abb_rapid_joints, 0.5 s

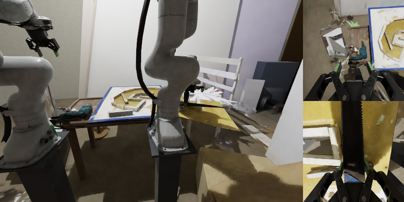R joints -47 -1 11 -165 3 164 75, 276 -519 38, 0 1 -100, -91 40 0, 73. L joints 5 -62 5 -161 1 126 9, 351 362 383, 47 0 -88, -1 -100 -1, 88. Camera -579 -153 414, 93 -12 -36, -13 -99 0
T_ROB_R: MoveAbsJ [-47.1,-0.9,10.5,-165.3,3.1,164.0,74.9], vmax, fine, tool0;
T_ROB_R: g_MoveTo 73.0;
T_ROB_L: MoveAbsJ [4.7,-62.2,5.3,-161.2,1.3,126.3,9.2], vmax, fine, tool0;
T_ROB_L: g_MoveTo 87.6;

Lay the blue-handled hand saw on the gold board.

T_ROB_R: MoveAbsJ [-38.2,-11.0,8.8,-162.4,19.1,155.2,52.7], vmax, fine, tool0;
T_ROB_R: g_MoveTo 31.8;
T_ROB_L: MoveAbsJ [-13.0,-52.2,-1.7,-158.2,-3.7,130.2,15.1], vmax, fine, tool0;
